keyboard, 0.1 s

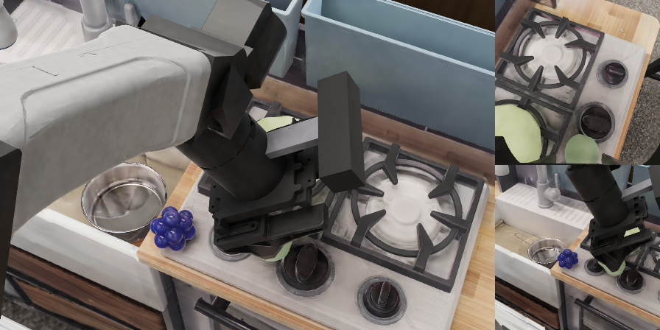R 17 563 293, 52 85 -2, -4 0 -100, 53. Camera 606, 0 84 54, 100 0 0

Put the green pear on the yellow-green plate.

> f2 z2
